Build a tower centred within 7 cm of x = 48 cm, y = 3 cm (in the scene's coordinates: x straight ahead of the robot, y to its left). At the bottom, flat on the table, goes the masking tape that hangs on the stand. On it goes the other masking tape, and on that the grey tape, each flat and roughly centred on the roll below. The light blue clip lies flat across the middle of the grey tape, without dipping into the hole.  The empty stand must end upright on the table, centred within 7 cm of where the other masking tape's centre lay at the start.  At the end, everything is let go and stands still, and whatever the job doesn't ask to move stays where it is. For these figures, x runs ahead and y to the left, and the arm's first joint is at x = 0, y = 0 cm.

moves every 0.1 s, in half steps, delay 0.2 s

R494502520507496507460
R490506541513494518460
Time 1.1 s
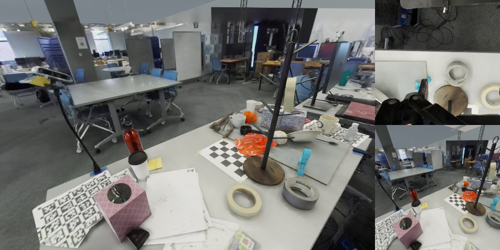C527 R619523310511599507419513443087e677459205

R481510580527488533464
R479516607536482546473
R476516621542478554482
R471518621545476557492
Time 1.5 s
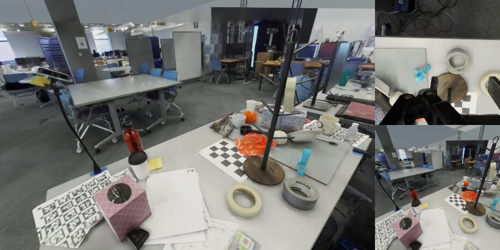C527 R616524318502599515420511441059e678459206

R465518615545476557500
R459516610546476559500
R456518600546476559500
R455522596545476557500
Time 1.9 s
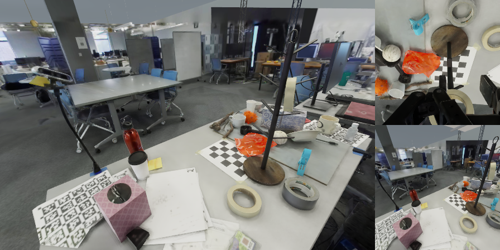C527 R613527338473589536424503435046e684460209

R453530580545476557500
R450534568545476554500
R444540539545478554500
R437540513545476557500
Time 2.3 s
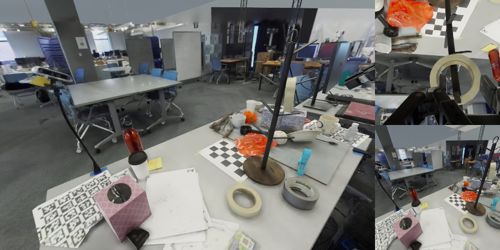C527 R607530353444566550432498427046e696463223

R432538485544474560500
R431536467543472563500
R439522462536474558500
R450506465529480550500
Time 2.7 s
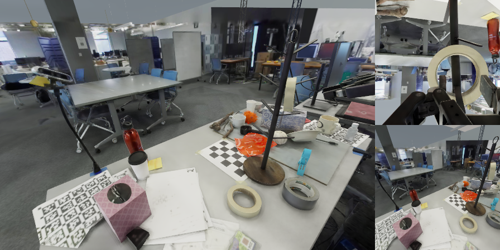C527 R600538359428540556439502421046e715479249

R469484477520488537500
R487474490515494524500
R495474496511498514500
R499482498509500506500
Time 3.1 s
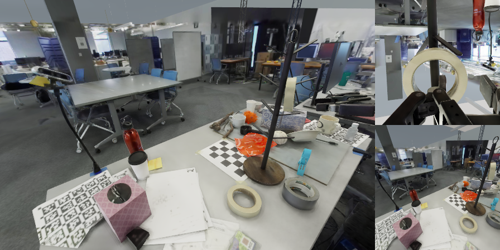C527 R593543355417518552447499415046e729509263

R499490498507500503500
R500496500
R500496500
R500496500
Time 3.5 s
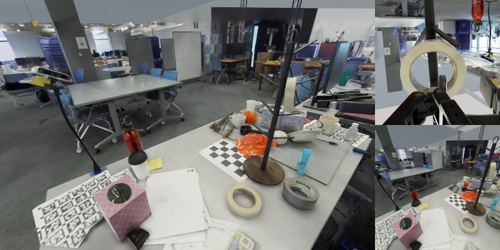C527 R592541354416514552448498415046e730515263

R500496500
R500496500
R500496500
hold
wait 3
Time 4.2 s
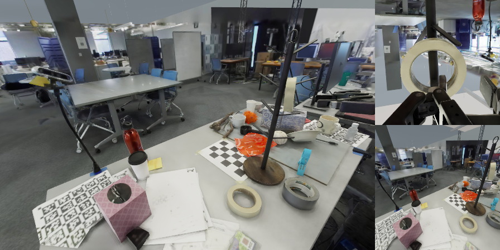C527 R593540354416513552447500415046e730515263

hold
hold
hold
hold
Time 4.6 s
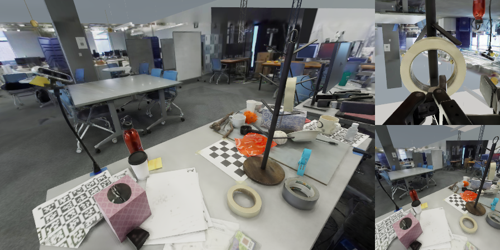C527 R592540354416512552447500415046e730516264

hold
R488494500500506500500
R477486500500510500500
R451488512500510500500
R430494527496508498500
R426504541495506496500
R429510553496504493500
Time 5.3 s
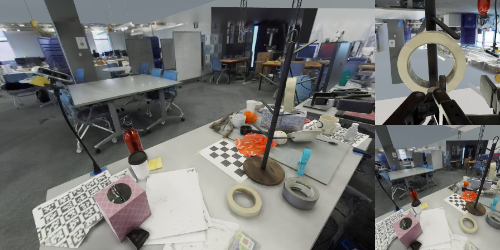C527 R589538354417509556444500417046e728516269

R450508552497504495500
R468506548499506494500
R485502537500506496500
R494496529499506498500
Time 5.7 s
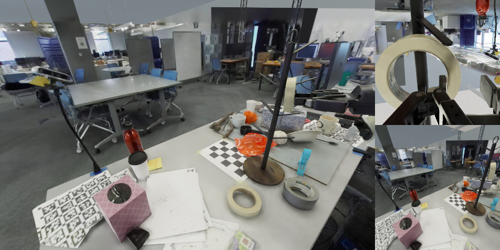C527 R578539358417511555445499417046e720515282

R499492522500506500500
R502492515500506500500
R503490512
R502490511
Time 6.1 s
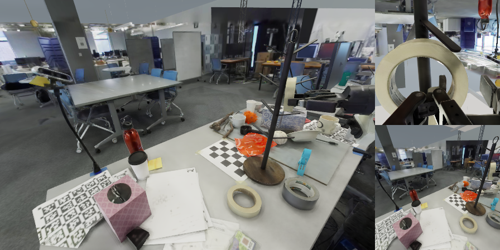C527 R576540361417512555445500417046e717515285

R502490511
R502490511
R502490511499506503500
R502490511499506503500
R501492509
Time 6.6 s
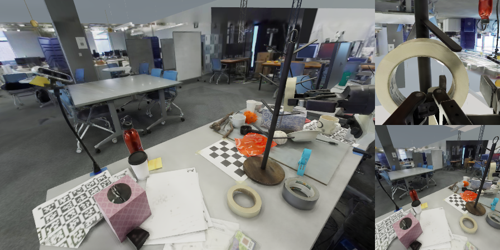C527 R576540361418513555444501417046e717515285

R500496507
hold
hold
hold
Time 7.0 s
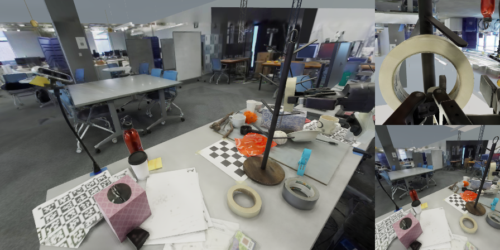C527 R577539363418512556444500417046e717516285

hold
hold
hold
hold
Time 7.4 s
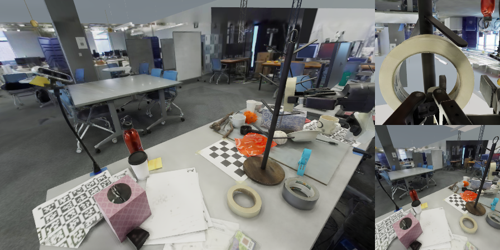C527 R577539363418512556444500417046e718516286

hold
R500502500500500500460
R500502500500500500460
R500500500500500500460
R500500500500500500467
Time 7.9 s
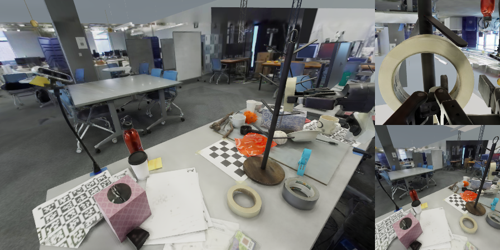C527 R577539363418512556444499417038e718517286

R500502500500500500476
R500500500500500500482
R499500498500500500482
R499500498500500500482
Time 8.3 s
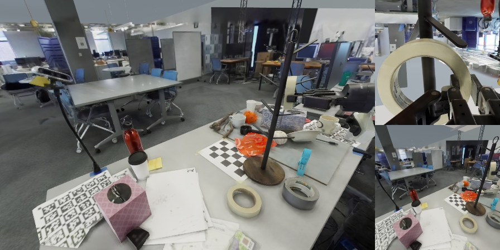C527 R577539363418512556444499417018e718516286

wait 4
R502486496
R506474494
R528454480
R550438467500500496490
R581438445498500492490
R607450425493498488490
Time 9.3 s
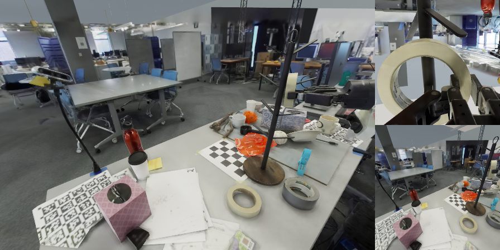C527 R577535363418510556443499418018e719515283

R608474396483494473490
R599496371474490462490
R569534375465488444490
R542574392461490430490
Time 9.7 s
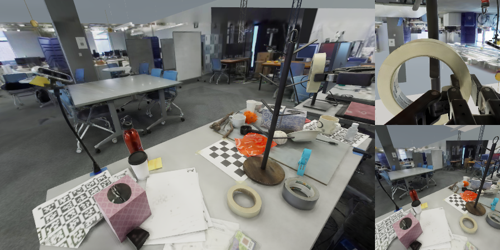C527 R590521354417511554446500416018e726505262

R521606424458494420490
R512618450456496417490
R509616469456498417490
R512608481457498418490
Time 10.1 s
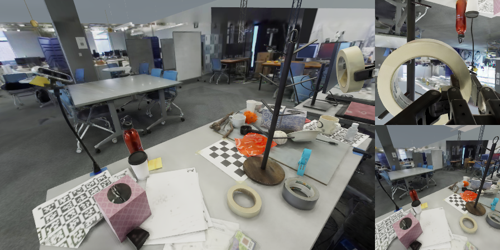C527 R596521337419539544454505411018e720484226

R509610485461498421490
R508618483463498422490
R499642475465498423490
R491662470466500425490
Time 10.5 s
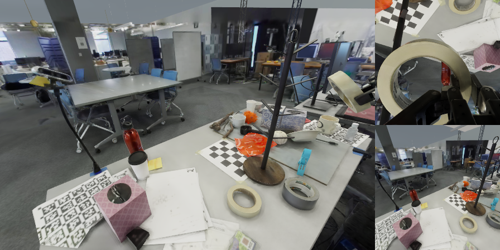C527 R594534330437571530462505408018e701467216

R480678468470502432490
R476684468472502440490
R471688471477504448490
R466686472481504458490
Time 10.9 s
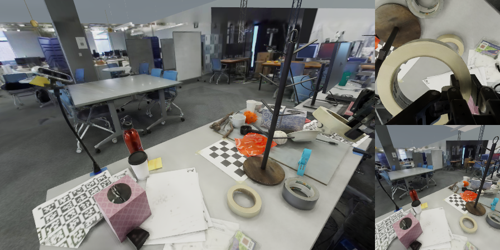C527 R589553321462591516469504405018e683457223

R457682472487504463490
R452684471487504468490
R449684470488506470490
R447686471489506471490
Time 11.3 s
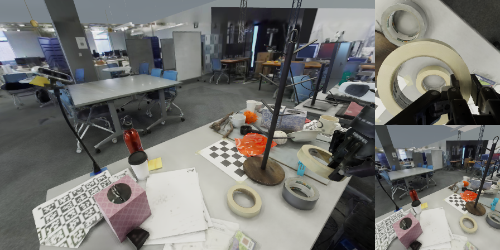C527 R583577314480598508473502404018e663452236

R447686471490508473490
R447686471489508474490
R461666482492508479490
R474646492492510484490
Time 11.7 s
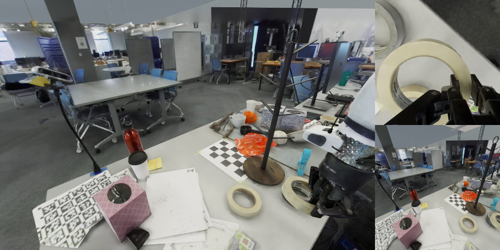C527 R575600307492600503476501403018e640454249

R491610505495510489490
R504580510498512492490
R510548513500512496490
R512528512499512498490
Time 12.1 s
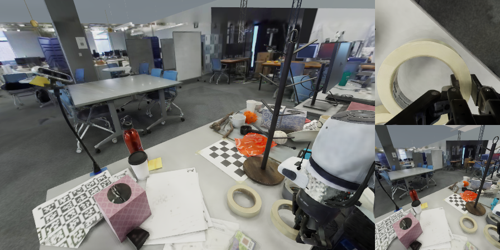C527 R569619303499600500477500403018e622462257

R514518508499512498490
R515514505499512498490
R518514506499510498490
R518514506498510497490
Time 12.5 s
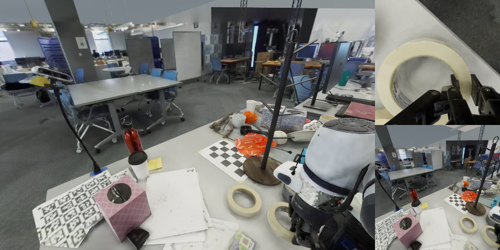C527 R568622304499600500477500403018e618464259

R518516503498510497490
R518516503498510497490
R518516503498510497490
R519516505498510497490
R519516505498510497490
R519514505498510497490
R518512506499510498490
R516512507499510498490
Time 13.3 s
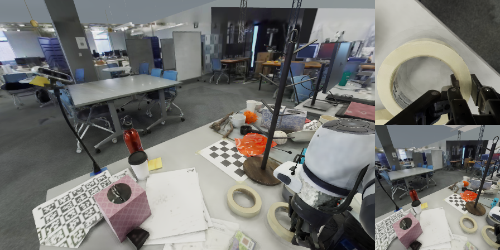C527 R568622304499600500476500403018e618464259

R516510507499508498490
R516510507499508498490
R516510507499508498490
R516510507499508498490
R516510507499508498490
R515510505499508498490
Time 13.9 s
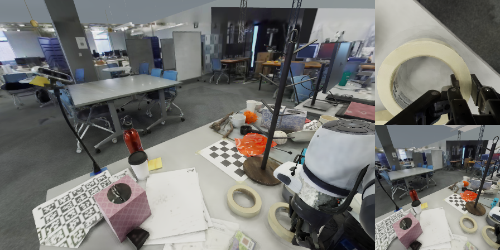C527 R568622304500600500476500403018e618464259

R510508501
R504506500
hold
hold
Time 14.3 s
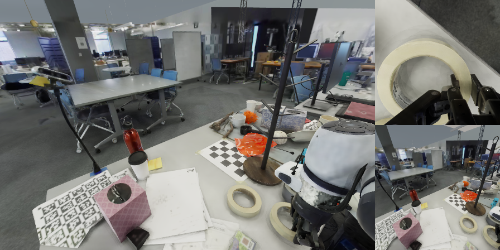C527 R570623305500600500473500404018e618465260

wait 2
R499506498
R499512498
R499512498
R500516500
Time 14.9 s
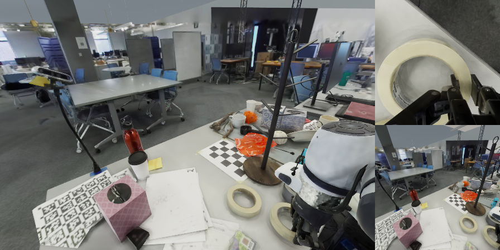C527 R570624305500600500472500404018e618465260

R498516501
R498514501
R497514502
R497516502
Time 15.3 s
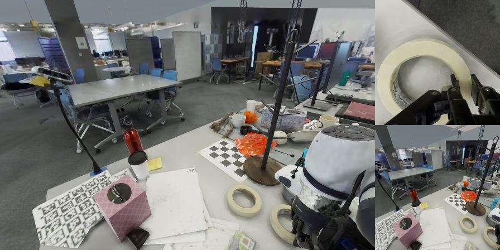C527 R571626305500600500472500404018e616466261

R497514502
R497516502
R500500500
hold
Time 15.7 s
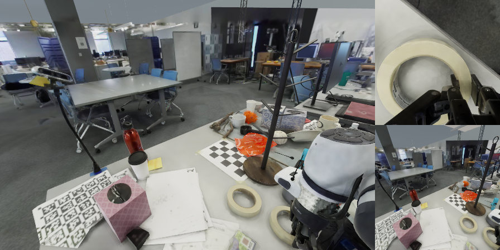C527 R570627305500600500472500404018e615467262

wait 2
R500500500500500500529
R500500500500500500529
R500500500500500500528
R500500500500500500519
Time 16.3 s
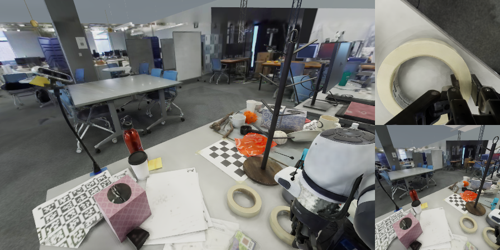C527 R570627305500600500472500404023e615467262

R500500500500500500510
hold
hold
hold
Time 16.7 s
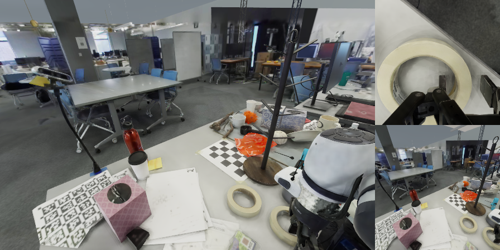C527 R570627305500600500471500404047e616467262

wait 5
R500478500
R500456500
R480426517
R462398530
R428408558
R402428581
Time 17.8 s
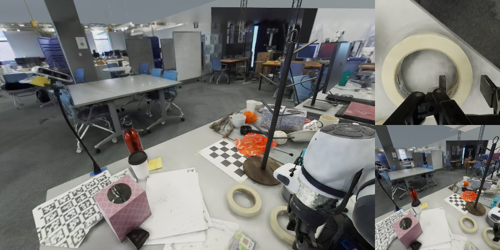C527 R568623306499600500471500404046e617466261

R387458595
R382482603500500493500
R406502591499500491500
R429514576498500489500
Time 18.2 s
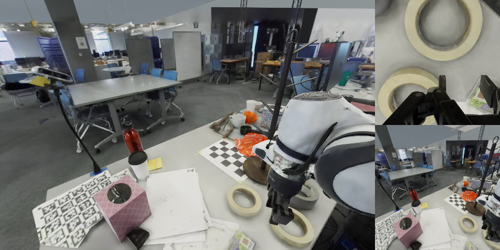C527 R553611317496600500472499404046e618465261

R463518551499500491500
R486514530499500491500
R499508517499500491500
R505500509500500493500
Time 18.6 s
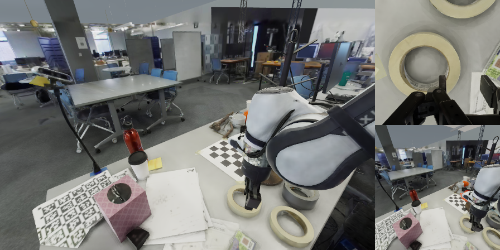C527 R542612326497600500472499404046e611471265

R509496506500500493500
R510496505500500493500
R510496505500500493500
R510496505499500494500
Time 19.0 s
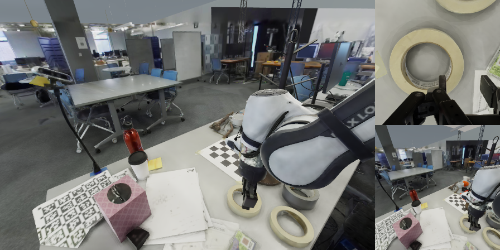C527 R541613327498600500472499404046e610473266

R510496505499500494500
R510496505499500494500
R509496504499500494500
R509496504499500494500
R507498503
R507498503
R507498503
R507498503
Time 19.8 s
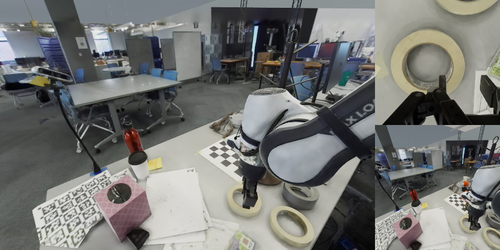C527 R541612327498600499472499404046e610473266

R507498503
R506500501
hold
hold
hold
